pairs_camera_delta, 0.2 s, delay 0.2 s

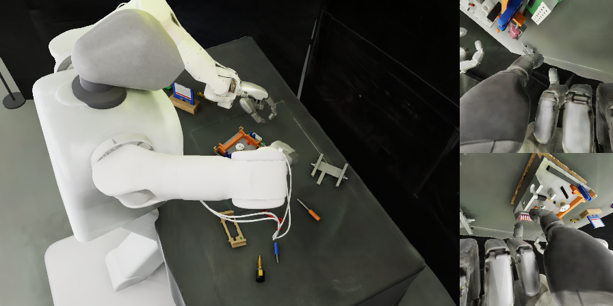R 137 28 1377, -8 34 94, -88 41 -23, 23, tips -48 -80 197, -44 -109 196, -27 -77 97, -8 -79 92, 11 -86 81. L 131 -118 1520, 39 85 35, 76 -51 41, 20, tips -46 78 194, -46 107 193, -27 78 98, -5 79 94, 13 85 84. Camera 1223, 1 -61 -80

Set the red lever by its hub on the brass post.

R: position x=-20 y=+84 z=-48 rotation rx=+9.5 ry=+7.7 rz=+17.6 grip=+3 thumb thumb_x=+0 thumb_y=+0 thumb_z=+0 index index_x=+0 index_y=+0 index_z=+0 | L: grip=+2 thumb thumb_x=+0 thumb_y=+1 thumb_z=+0 index index_x=+0 index_y=+0 index_z=+0
